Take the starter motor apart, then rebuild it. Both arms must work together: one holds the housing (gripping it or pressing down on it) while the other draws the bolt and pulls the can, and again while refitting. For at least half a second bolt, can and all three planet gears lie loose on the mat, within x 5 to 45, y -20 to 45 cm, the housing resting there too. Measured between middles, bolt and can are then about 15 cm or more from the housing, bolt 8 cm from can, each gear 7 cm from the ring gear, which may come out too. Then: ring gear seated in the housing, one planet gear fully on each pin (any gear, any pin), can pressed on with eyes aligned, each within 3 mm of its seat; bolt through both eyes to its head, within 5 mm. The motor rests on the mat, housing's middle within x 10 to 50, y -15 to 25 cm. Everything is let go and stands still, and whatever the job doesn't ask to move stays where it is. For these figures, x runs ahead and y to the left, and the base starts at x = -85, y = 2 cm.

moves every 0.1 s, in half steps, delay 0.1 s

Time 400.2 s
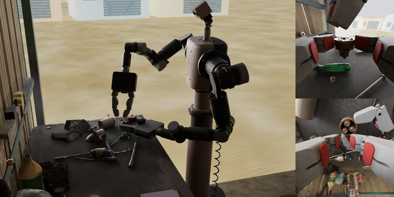C520 R460679676491591460597500478038e508607758 L463690681423506563563499577026e589663585 E500536

R500502500500500500505
hold
hold
hold
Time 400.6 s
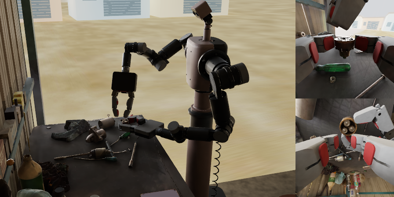C520 R460679676491591460597500478042e508607758 L463690681423506563563499577026e589663585 E500536

hold
hold
hold
hold
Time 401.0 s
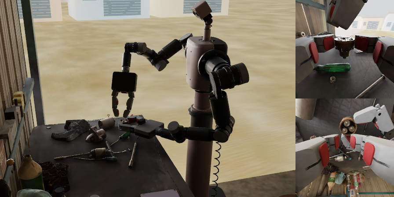C520 R460679676491591460597500478039e508607758 L463690681423506563563499577026e589663585 E500536

hold
R490494521500500500505
R480488543500500500505
R471486562
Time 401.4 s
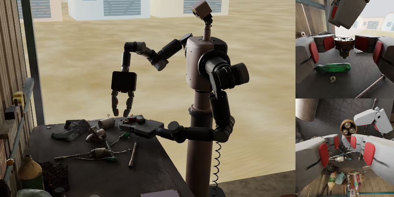C520 R459679679491591460597500478042e507607761 L463690681423506563563499577026e589663585 E500536

R466484573
R466494573496520502508
R466504567492538503509
R470514564489544507512 L498498498490504501490
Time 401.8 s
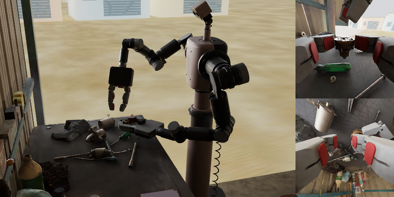C520 R452676693486590459595500468048e506611771 L463690681423506563563499577026e587663583 E500536

R472524564489548507512 L494498497480506502490
R479528556490546505511 L494492501469512507490e385468390
R482526551490544505513 L492490501459516508490
R489518535494530503506 L490490499455516508490
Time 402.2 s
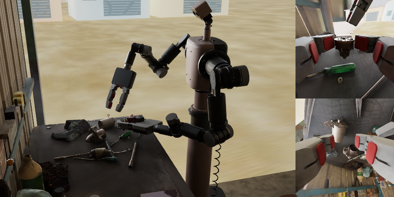C520 R445680707466586461576500436066e512627782 L461690680426516565567514573026e571658567 E500536

R494514522498518502508 L488492499457516508490e381418457
R497506508498510502500 L486490497457516508490e417434483
L482488495457514506490
L482490497459512505490
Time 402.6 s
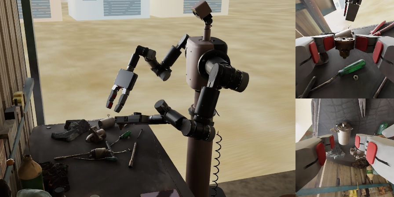C520 R444682711460584463567500426069e516633784 L459689680433535566574541554026e547643557 E500536

L484494497467506511490
L492496501483504507490
Re523470512 L500498504494504498490e501448510
Re531458515 L498498500493506491490e503428510
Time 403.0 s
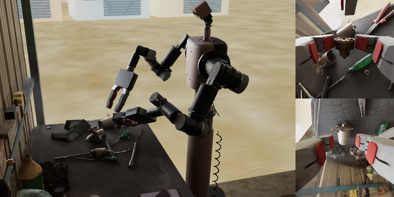C520 R444682711460584463567500426070e516633784 L457689679433543561573554542026e541637560 E500536

R500498504e536456507 L489498493494506496490e499414510
Re530468503 L490498495496504498490e497432508
R502508500e524480502 L496496498e499454508
R502512498e516490503 L500496498e500472504
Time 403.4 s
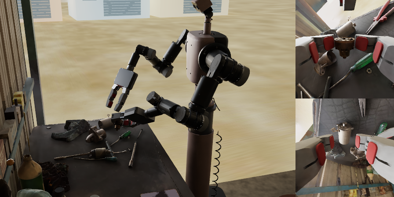C520 R444680711460584464567500426070e519628785 L455690678435545561574554539026e541629560 E500536

R502516500
R500520500
R500516500
R500512500
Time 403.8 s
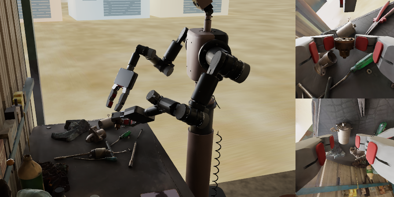C520 R444681711460584463567500426070e520626786 L456689678435546561575554539026e541627561 E500536

R500508500
R500504500
hold
hold
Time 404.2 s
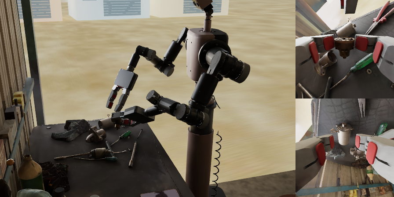C520 R444682711460584463567500426070e521627786 L456689678435546561575554539026e541627561 E500536

hold
L498498500e498496500
L494494499e498496500
L490490499502500504490e500498498
L482484497503498506490e502500498
L478482494505498506490e500498498
L476476496505500508490e500498496
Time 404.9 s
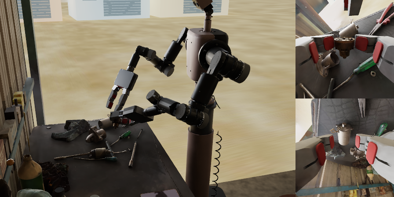C520 R444682711460584463567500426070e521627786 L453686678433542561573555541026e541627561 E500536

L476474496505500510490e500498498
L474468496505498510490e500500498
L474466496505500512490e502500498
L476464498507502513490e502498496
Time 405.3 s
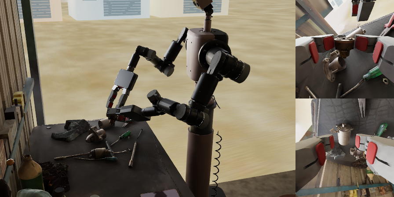C520 R444682711460584463567500426070e521627786 L448681677430535562569558543026e541627561 E500536

L478462500507502513490e500498496
L482460500507504513490e502498496
L488460503507506513490e502498494
L490462505507508511490e502500496
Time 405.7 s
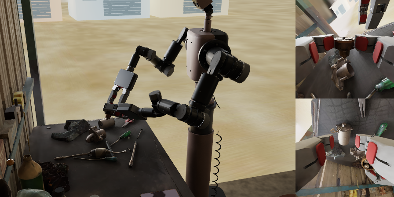C520 R444682711460584463567500426070e521627786 L443671678429523566563562546026e541627560 E500536

L495466508505510512490e502500496
L497468508503508510490e502498496
L505474510501512510490e502498494
L509476511501512508490e502498494
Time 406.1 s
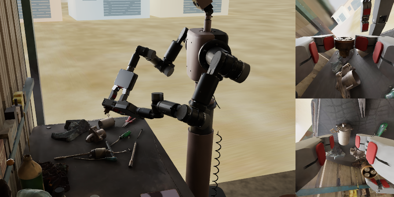C520 R444682711460584463567500426070e521627786 L442663680433514572562565544026e542627558 E500536

L513484511497512508490e502500494
L513492509498512506490e502500494
L515496507496514506490e502498494
L516504505494514503490e502498494
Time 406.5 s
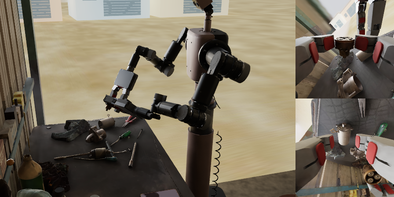C520 R444682711460584463567500426070e521627786 L445660683440512579563568538026e543627557 E500536

L516510505492512503490e502500496
L514514501490510503490e500498496
L512518497490508501490e501496494
L508520495490508499490e501496494
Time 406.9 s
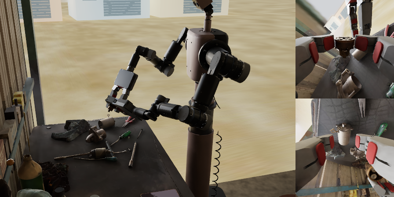C520 R444682711460584463567500426070e521627786 L449664683447517583564572527026e543627556 E500536

L509522493488506499490e500496496
L503522490490504499490e501496494
L503524488488504499490e502500494
L501526486486502499490e502498494
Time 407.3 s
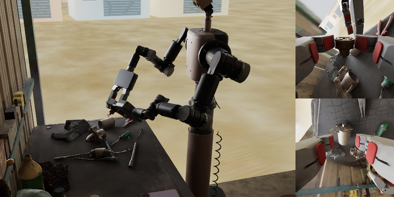C520 R444682711460584463567500426070e521627786 L451669682451524584566573518026e544626555 E500536

L497524484488500499490e502498494
L499522486488502503490e499500492
L495518484490500499490e499504490
L495516484490498501490e497502490
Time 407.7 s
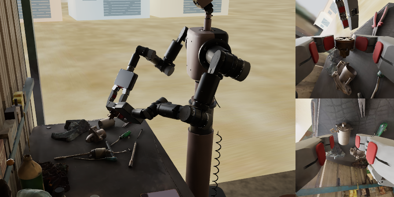C520 R445682711460584463567500426070e521626786 L451674679452531582567573512026e545626555 E500536

L493512485492498501490e499502490
L495512488492500501490e495502492
L495508492e497504494
L497504494498500502490e497504494
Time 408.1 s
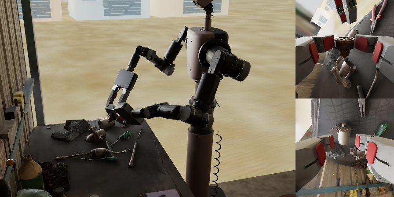C520 R444682711460584463567500426070e521626786 L450678675451537579567574507026e545626555 E500536

L496502496e499504494
Le497504494
hold
hold
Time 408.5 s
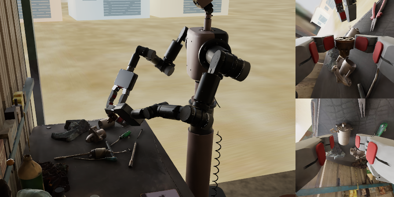C520 R444682711460584463567500426070e521626786 L449679674450537579566574507026e545626555 E500536

hold
hold
L500506500490500499490
L498512502480500500490
L495518508470500499490
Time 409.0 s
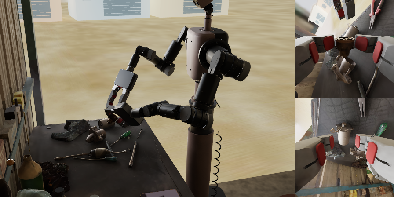C520 R444682711460584463567500426070e521626786 L449680673451542576567575502026e545627557 E500536

L495522510462502501490
L495522510460502503490e479508577
L495524512460502501490e478506588
L497524514464506499490
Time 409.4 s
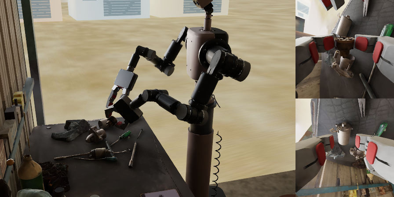C520 R444682711460584463567500426070e521626786 L448687674451563561566572479026e541628569 E500536

L495526510464512501490
L495530506464520503490e466464565
L498532504466524503490e474466568
L499528506484512501490
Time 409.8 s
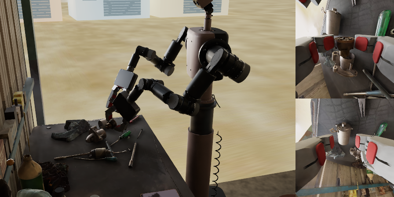C520 R444682711460584463567500426070e521626786 L447693675455576547562564455026e534623582 E500536

L500528504
L502534500e520520524
L502534498e524524528
L502518502
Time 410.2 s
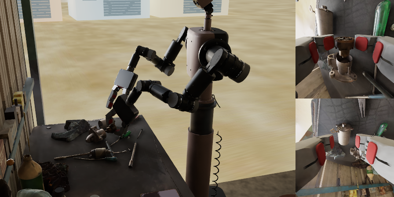C520 R444682711460584463567500426070e521626786 L447701676458579544559561447026e535623589 E500536

L502504504
hold
hold
hold
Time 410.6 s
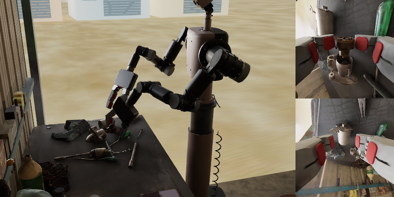C520 R444682711460584463567500426070e521626786 L447701676457579545559562448026e536624590 E500536

R505500486 L493504493
R509500471 L485506487
R514502451 L483506487498498500490
R519502439 L483506487e504500518
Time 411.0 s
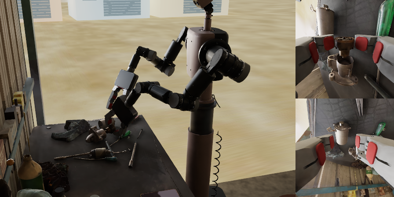C520 R446683707460584464567500426070e522627783 L445701677458578545560562449026e535624591 E500536

R522512436496496504505 L483504487e507502517
R519520437493492507505 L487504489
R521530444491492507505e544540480 L487502487
R518532447489492509505e554546482 L485502487
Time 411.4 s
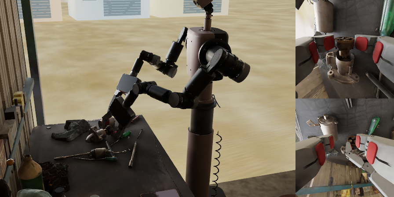C520 R449685695458582461569501428072e524629778 L442703674457579545560562449026e536623593 E500536

R517528461494494505500 L491502491
R512520477498496504500
R505506488
R504502498e509506493
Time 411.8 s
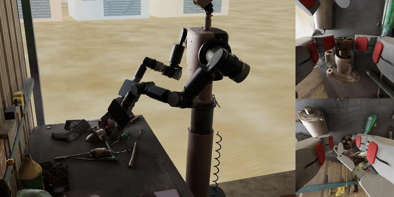C520 R451690687456577454572501431075e532636776 L441703672457579544560561448026e535622592 E500536

Re507504493
hold
hold
hold
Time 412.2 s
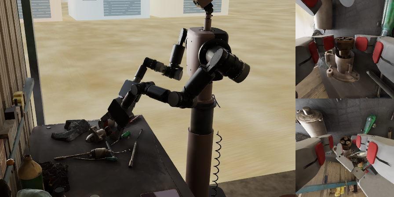C520 R452691686456577454573501431075e533637775 L441703672457579544559561448026e535622592 E500536

L498500496
L495500492
L493500491
L493500493
L495500494
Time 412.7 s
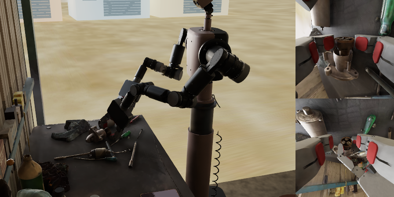C520 R452691686456577454573501431075e533637775 L440704670458579543560561447026e534622592 E500536

L495498494
L495500494
L493500493
L493498493
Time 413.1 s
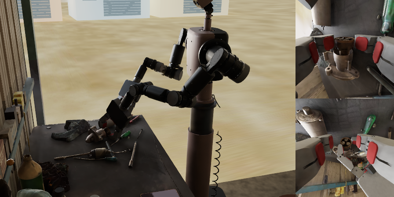C520 R452691686456577454573501431075e533637775 L439704670458579544559561447026e534621591 E500536

L495498494
L496500496
hold
hold
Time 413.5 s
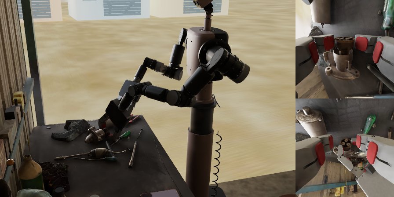C520 R452691686456577454573501431075e533637775 L438704668458579544559561447026e533620591 E500536

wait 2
L502498502
L504496504
L502496504502498502490
L500498504504496504490
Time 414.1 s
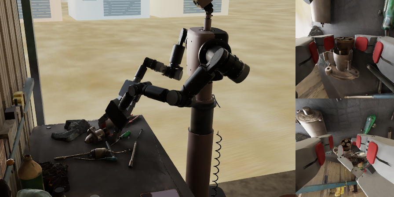C520 R452691686456577454573501431075e533637775 L438704668457579544560561448026e534621591 E500536

L498500504505494506490
L498500504505494506490
hold
hold
